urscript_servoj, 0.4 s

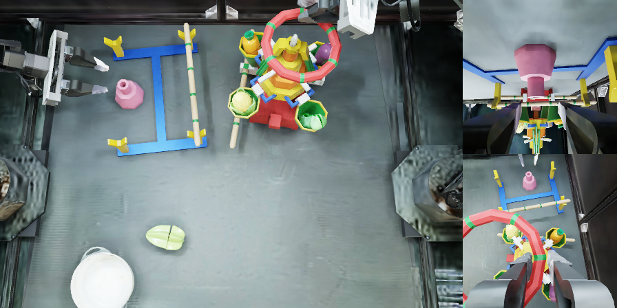R joints -48 -10 -1 23 75 137, 235 -136 335, 7 54 -84, 100 -9 2, 15. L joints 82 1 55 -76 56 -40, 233 250 86, 2 -83 -56, 100 1 2, 39. Camera -151 -21 908, 26 0 -97, 0 -100 0
servoj([-0.8456, -0.1747, -0.0183, 0.3993, 1.3064, 2.3872]) # right
rq_move(191) # right
servoj([1.4278, 0.0171, 0.9555, -1.3311, 0.9810, -0.7003]) # left
rq_move(92) # left

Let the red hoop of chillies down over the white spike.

servoj([-0.8814, -0.1114, -0.0658, 0.3850, 1.3219, 2.4175]) # right
rq_move(255) # right
servoj([1.4267, 0.0373, 0.9665, -1.3334, 0.9830, -0.6965]) # left
rq_move(88) # left
